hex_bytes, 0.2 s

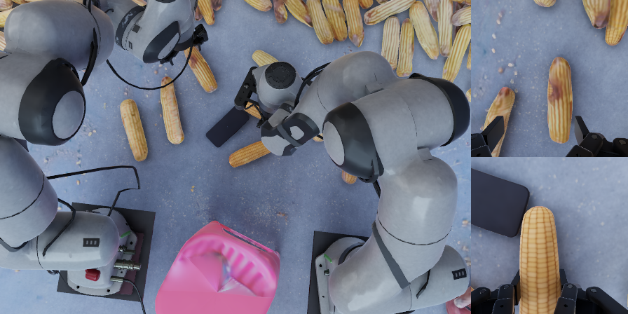R 101 1285 325, 0 100 -1, 44 0 90, 44. L -143 1169 469, 0 100 0, 88 0 48, 83. Camera 1304, 0 99 15, 100 0 0

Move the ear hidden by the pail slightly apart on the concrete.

7FA7FF76E8017FB816F458008008008008008000E2
